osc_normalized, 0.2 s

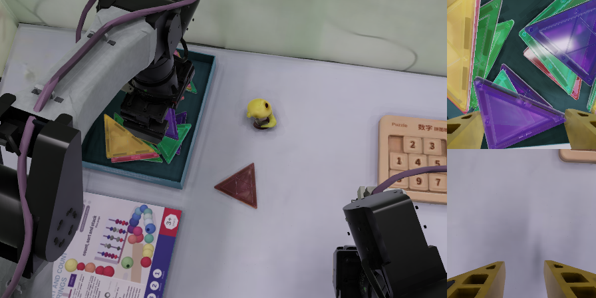R 183 -160 127, 34 3 -94, 9 -100 0, 29. L 394 128 49, -2 0 -100, 97 -25 -2, 61. Camera 56 -2 817, 35 4 -94, 11 -99 0

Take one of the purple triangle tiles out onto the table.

[0.000, 0.000, 0.000, 0.000, 0.000, 0.000, 0.36, 0.002, 0.004, 0.005, -0.004, -0.001, 0.000, -0.14]
